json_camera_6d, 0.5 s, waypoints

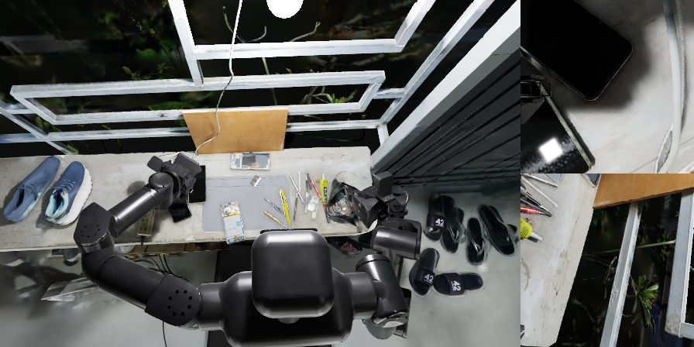R 355 23 1079, -30 -55 78, 93 -35 11, 105. L -303 62 1226, -6 31 95, 49 -82 30, 14. Camera 1216, 0 -32 -95
{"right": {"position": [0.355, 0.023, 1.079], "rotation": [-0.211, -0.761, -0.613, 0.930, -0.350, 0.114], "gripper": 0.105}, "left": {"position": [-0.303, 0.062, 1.226], "rotation": [-0.871, -0.481, 0.098, 0.487, -0.821, 0.297], "gripper": 0.014}}

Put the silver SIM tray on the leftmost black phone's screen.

{"right": {"position": [0.355, 0.023, 1.079], "rotation": [-0.211, -0.761, -0.613, 0.930, -0.350, 0.114], "gripper": 0.105}, "left": {"position": [-0.356, 0.108, 1.208], "rotation": [-0.896, -0.422, 0.142, 0.445, -0.850, 0.282], "gripper": 0.002}}
